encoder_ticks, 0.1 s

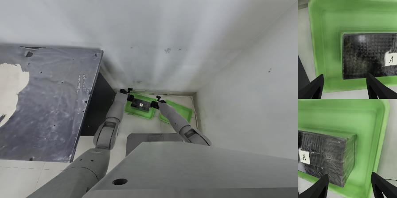R joints -10 -3 31 48 -58 -32 -14, 481 4 150, 25 35 -90, -18 -90 -40, 58. L joints 15 10 -10 -45 -9 47 28, 546 254 181, 12 -17 -98, -29 -95 13, 58. Torso joints -605. Base. Camera 160 60 1167, 37 -1 -93, -1 -100 1
1936,2010,2399,2596,1392,1681,1885,58,2221,2167,1934,1535,1941,2587,2369,58,-605,0,0,2048

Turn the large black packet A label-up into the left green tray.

2003,1975,2398,2710,1397,1706,1857,59,2151,2175,1956,1415,1942,2587,2379,59,-605,0,0,2048
